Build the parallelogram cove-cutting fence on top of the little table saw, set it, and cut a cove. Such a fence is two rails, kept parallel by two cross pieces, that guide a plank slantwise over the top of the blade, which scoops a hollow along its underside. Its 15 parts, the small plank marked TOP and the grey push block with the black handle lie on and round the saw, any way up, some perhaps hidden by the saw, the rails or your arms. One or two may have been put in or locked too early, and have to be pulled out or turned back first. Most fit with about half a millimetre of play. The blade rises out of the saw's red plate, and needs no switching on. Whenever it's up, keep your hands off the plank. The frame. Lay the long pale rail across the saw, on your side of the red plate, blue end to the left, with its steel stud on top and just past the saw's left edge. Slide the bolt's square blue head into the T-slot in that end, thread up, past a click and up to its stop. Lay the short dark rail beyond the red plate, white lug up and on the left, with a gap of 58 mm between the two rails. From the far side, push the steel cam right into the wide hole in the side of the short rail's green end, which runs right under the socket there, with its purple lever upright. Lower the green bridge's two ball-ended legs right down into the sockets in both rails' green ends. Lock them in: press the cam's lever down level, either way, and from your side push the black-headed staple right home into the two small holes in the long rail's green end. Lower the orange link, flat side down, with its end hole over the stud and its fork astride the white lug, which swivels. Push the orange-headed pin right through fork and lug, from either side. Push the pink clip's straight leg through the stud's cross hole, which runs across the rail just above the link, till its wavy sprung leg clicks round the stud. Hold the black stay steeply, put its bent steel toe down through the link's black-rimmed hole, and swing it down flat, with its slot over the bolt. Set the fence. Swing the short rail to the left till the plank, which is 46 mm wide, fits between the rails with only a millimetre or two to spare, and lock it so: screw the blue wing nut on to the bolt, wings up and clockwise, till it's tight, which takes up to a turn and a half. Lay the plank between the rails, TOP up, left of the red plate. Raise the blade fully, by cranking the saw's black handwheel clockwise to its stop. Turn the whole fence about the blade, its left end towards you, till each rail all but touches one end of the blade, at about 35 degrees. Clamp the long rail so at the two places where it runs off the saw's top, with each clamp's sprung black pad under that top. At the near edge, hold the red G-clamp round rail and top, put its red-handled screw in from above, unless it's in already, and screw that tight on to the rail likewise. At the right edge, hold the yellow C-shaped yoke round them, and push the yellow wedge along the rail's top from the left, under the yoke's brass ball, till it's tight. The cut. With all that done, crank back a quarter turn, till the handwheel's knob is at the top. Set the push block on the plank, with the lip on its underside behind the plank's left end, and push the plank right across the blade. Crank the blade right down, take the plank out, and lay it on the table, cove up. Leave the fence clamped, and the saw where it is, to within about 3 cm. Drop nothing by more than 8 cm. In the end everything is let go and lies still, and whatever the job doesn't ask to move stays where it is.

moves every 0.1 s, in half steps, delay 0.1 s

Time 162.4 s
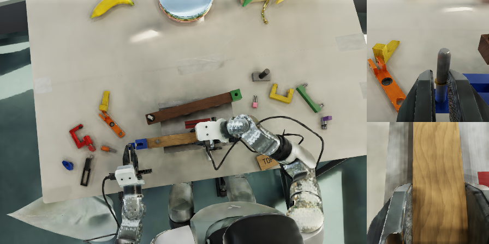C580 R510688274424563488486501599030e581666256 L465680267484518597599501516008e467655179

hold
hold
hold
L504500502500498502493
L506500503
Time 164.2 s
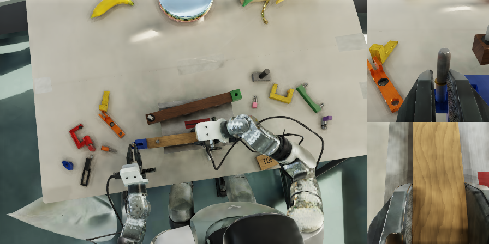C580 R510688274424563488486501599030e581666256 L468680267482519597598502518008e467656180

L500500500
L498500500
hold
L504500500
L510500501
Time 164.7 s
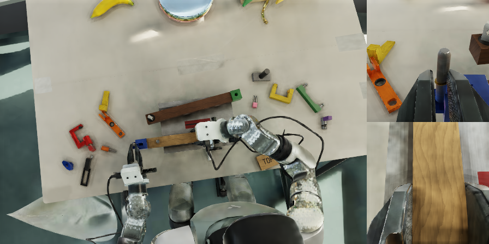C580 R510688274424563488486501599030e581666256 L468680268483519597599502517008e468656180

L514500502
L518500502
L520500502
L516500502
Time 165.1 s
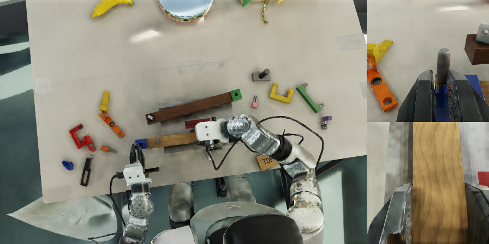C580 R510688274424563488486501599030e581666256 L470680268482519597598502518008e468657180

L516498502
L518498502502502500493
L520498502
L518498502502506500493
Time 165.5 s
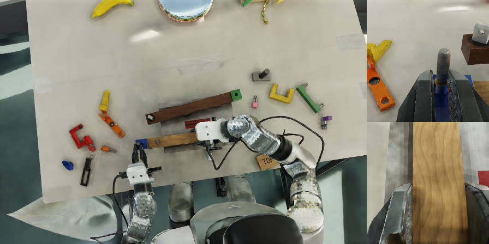C580 R511688274424564488485501599030e581666256 L471680268480519596598502520008e468658181

L516498502500508500493
L516498502500508500493
L516498502500508498493
L514498502500508498493
L514498502500506498493
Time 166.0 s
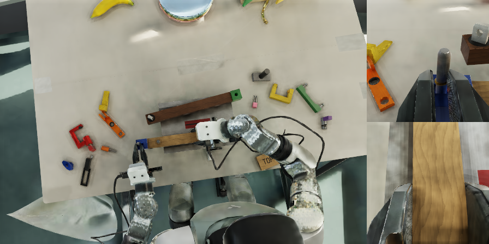C580 R511688274424564488485501599030e581666256 L472680268481518596598503519008e468659181

L510498501
hold
hold
hold
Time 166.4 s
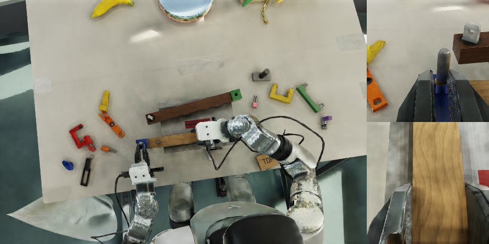C580 R511688274424564488485502599030e581666256 L473680268483519597598502517008e468659181

L502500502
L504500502
L506500503
L508500503502502500493
L508498503
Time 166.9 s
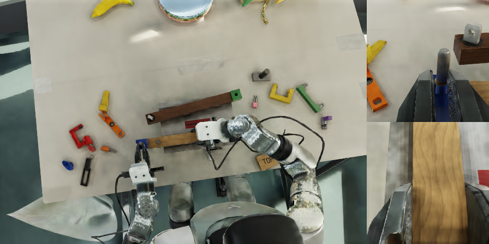C580 R511688274424564488485501599030e581666256 L473680268482518597598502518008e468659181

L508500503
L508500503
L508500503
L508500503
L508500503
L508498501
L508498501
L504500500500502500514
L502500500500502500512
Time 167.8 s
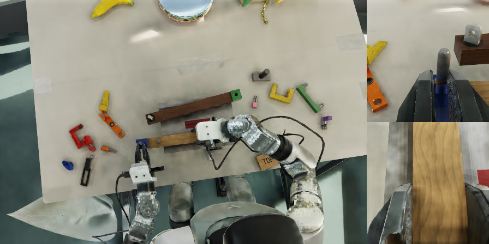C580 R511688274424564488486501599030e581666256 L473680268481518597598502519009e469659181

L502500500500500500508
L494500499
L494502499
L494502499
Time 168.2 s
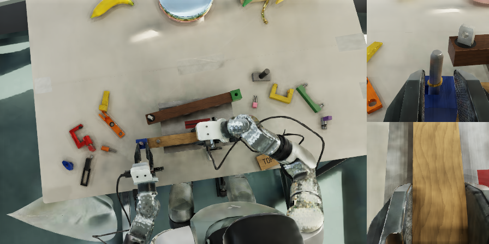C580 R511688274424564488486501599030e581666256 L475680269483518597599501517018e469659181

L494502499
L494502499
L496502500
L496502500
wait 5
R498500498500500500514
R498500498500500500512
R498500498500498500509
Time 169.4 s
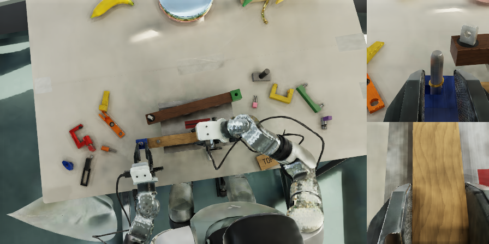C580 R511689274424564488486502599035e581666256 L474680269482518597598501518018e469659181

R496494502
R496494502
R498494504
R498494502
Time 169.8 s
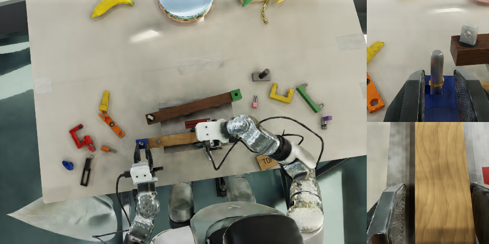C580 R511689273424564487486503599040e581666256 L474680269482518597598501518018e469659181

R498496502
hold
hold
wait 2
R516480504 L505486474500500500525
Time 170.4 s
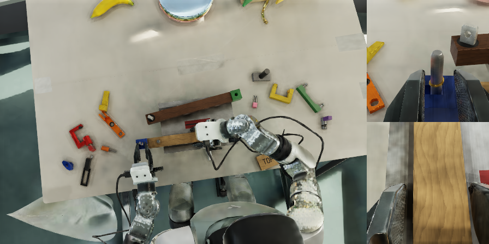C580 R511689274424564488485502599040e581666256 L474680269482518597598501518018e469659180

R534458506 L508472449500500502525
R532458503 L509464453502500500514
R533466495507486495500 L508468481506502501500
R539472494515476488500 L506482499
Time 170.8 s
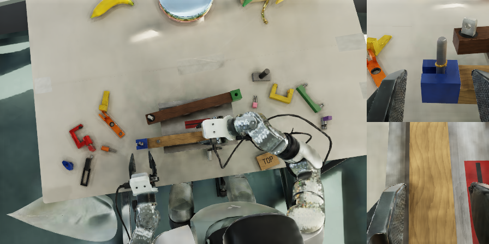C580 R515683275425565489485500599040e584663257 L474677261481519596598502519042e470653175

R543480495522468484500 L504494500
R535492490520464482500 L504496498
R533498493522464482500 L504498498e489492507
R533500495522464482500 L504498498e487490507
